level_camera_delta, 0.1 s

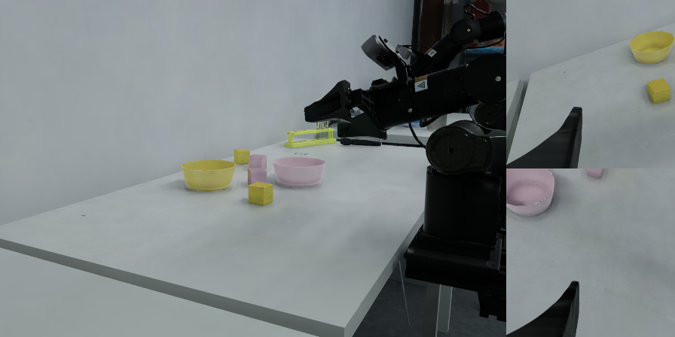R 339 77 1177, -68 73 9, 5 -7 100, 100. L 115 73 710, -82 28 50, 57 30 76, 100. Camera 245, 0 20 98, 100 0 0

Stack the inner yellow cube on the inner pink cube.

R460485484498485492500
